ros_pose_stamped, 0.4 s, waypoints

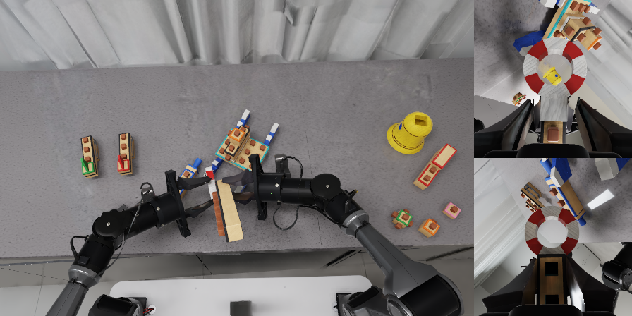R 262 22 155, 18 91 -37, -72 -13 -69, 31. L 253 68 156, 49 -80 -35, 73 15 67, 49. Camera -6 -8 888, 42 1 -91, -2 -100 -2
right_pose: {position: {x: 0.2618, y: 0.0217, z: 0.1547}, orientation: {x: -0.737, y: 0.374, z: 0.151, w: 0.543}}
right_gripper: {position: 0.0313}
left_pose: {position: {x: 0.2528, y: 0.0676, z: 0.1564}, orientation: {x: 0.650, y: 0.503, z: -0.063, w: 0.566}}
left_gripper: {position: 0.0488}

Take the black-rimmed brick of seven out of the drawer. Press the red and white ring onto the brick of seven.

right_pose: {position: {x: 0.2634, y: 0.0201, z: 0.1554}, orientation: {x: -0.736, y: 0.375, z: 0.148, w: 0.543}}
right_gripper: {position: 0.0000}
left_pose: {position: {x: 0.2310, y: 0.1107, z: 0.1776}, orientation: {x: 0.693, y: 0.465, z: -0.031, w: 0.551}}
left_gripper: {position: 0.0495}
